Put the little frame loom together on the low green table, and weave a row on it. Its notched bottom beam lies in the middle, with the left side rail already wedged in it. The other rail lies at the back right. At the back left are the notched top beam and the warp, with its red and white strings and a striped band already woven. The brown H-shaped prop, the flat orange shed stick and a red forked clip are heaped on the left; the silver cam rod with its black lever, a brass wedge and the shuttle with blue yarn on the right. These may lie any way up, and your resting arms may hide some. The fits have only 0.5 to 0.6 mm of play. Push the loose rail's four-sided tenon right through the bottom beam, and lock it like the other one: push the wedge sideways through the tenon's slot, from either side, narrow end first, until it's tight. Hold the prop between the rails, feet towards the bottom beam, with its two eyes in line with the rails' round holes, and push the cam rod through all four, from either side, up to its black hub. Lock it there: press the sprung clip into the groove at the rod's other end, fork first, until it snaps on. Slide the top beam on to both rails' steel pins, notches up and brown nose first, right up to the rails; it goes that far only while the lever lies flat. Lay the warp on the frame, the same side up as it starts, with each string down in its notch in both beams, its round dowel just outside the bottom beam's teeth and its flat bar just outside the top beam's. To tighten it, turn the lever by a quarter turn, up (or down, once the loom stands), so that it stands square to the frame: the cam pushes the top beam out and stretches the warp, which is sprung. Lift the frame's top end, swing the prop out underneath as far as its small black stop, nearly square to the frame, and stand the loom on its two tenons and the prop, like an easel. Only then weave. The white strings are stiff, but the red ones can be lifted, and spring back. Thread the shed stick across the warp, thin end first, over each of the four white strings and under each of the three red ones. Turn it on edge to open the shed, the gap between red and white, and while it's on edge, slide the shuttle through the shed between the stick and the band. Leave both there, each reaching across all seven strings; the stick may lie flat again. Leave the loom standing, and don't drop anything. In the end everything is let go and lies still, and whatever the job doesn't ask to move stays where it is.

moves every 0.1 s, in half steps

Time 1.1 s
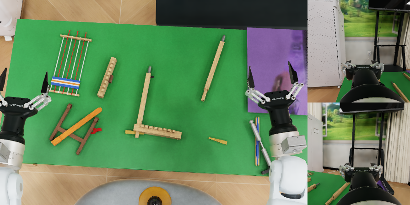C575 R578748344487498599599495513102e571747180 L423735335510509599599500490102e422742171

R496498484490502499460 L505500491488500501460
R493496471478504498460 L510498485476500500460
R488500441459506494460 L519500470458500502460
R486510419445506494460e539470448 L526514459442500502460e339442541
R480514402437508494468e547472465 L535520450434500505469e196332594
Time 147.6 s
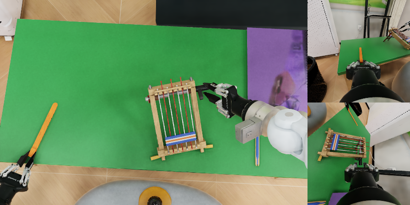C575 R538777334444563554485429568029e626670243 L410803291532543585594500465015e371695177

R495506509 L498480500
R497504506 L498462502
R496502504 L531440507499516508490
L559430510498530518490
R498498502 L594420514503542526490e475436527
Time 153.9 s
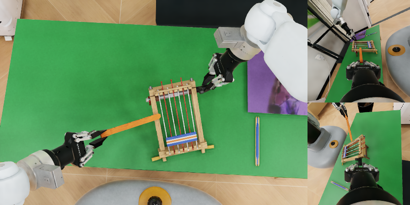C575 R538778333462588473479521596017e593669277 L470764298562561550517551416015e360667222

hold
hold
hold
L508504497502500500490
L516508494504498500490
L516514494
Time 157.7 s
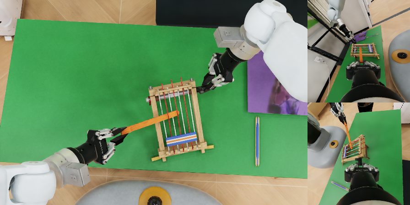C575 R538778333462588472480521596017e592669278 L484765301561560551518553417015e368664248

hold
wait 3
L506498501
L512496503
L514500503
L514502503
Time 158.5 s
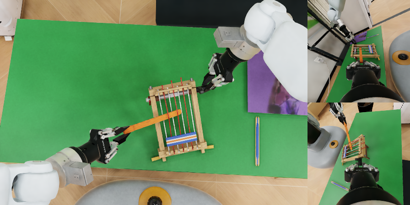C575 R538778333462588472480521596017e592669278 L485765301561560551518553417015e369664250

L513508505
L511510509
L509510509
L511508507
L513506505
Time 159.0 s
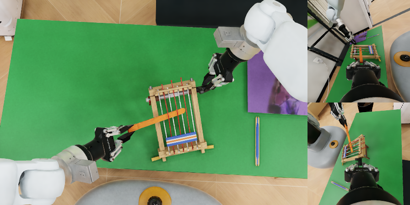C575 R538778333462588472480521596017e592669278 L489766303562560551518553417015e372665255

L513504505
L505506506502504498490
L498508504503506494490
L490512505503504492490e502496502
L488516505501504492490e502496504
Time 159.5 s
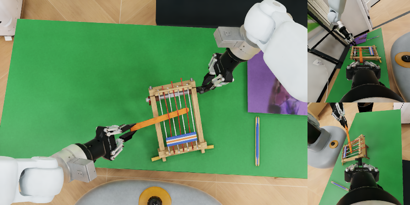C575 R538778333462588472480521596017e592669278 L490767304566556550518553417015e373666257

L491516507501506492490
L491516507501506492490
L492514505501506494490
L494512503501504494490
L496508502
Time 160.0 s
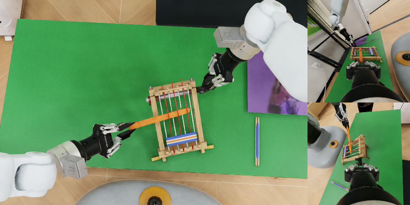C575 R538778333462588472480521596017e592669278 L489769305572550548518553417015e373666257

L496506500e507494511
Le507492511
hold
hold
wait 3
L504508504502502498490
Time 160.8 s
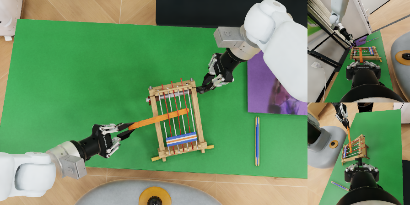C575 R538778333462588472480521596017e592669278 L489770305573550548518553417015e374666258

L507514509502504496490
L509522513503506492490
L512524517503508490490
L514528519503508490490e537514548
L516524520503508490490e544512552
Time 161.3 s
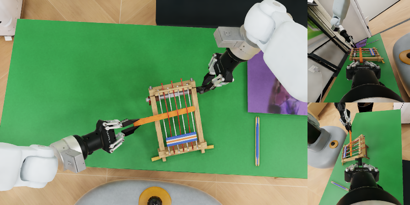C575 R538778333462588472480521596017e592669278 L493774309580541544518554418015e380670266

L518524514501508492490
L516522514501504492490
L513512511502502496490
L513508507502502496490e536500534
L515506507502504496490e540496538
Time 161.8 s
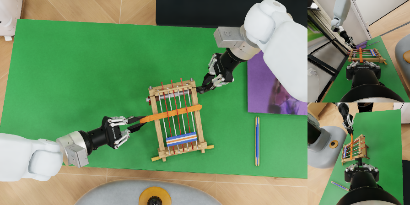C575 R538778333462588472480521596017e592669278 L497777311584535541518553417015e387673274

L511510505
L505506508502500500490
L509502505502500498490
L506500503492500497490e520490518
L503496506483500496490e518478516
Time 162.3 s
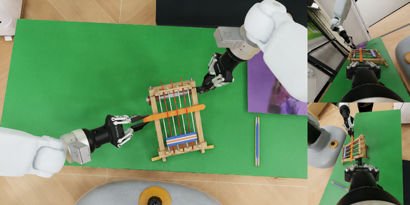C575 R538778333462588472480521596017e592669278 L499778312585535539519550415015e392672278

L500496504477502496490
L498498502471502495490
L500496502467500493490
L498496504465500494490
L498498502465502492490e482500486
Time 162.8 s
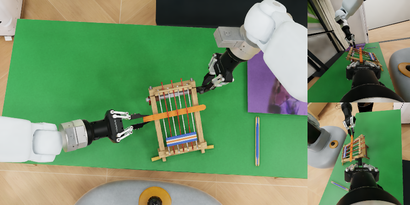C575 R538778333462588472480521596017e592669278 L499777311588540527520521404015e393667280

L498498504465500492490e474510479
L497498508463498492490
L501496506463500492490
L499498506463500492490e489514491
L501498506463500492490e489520491
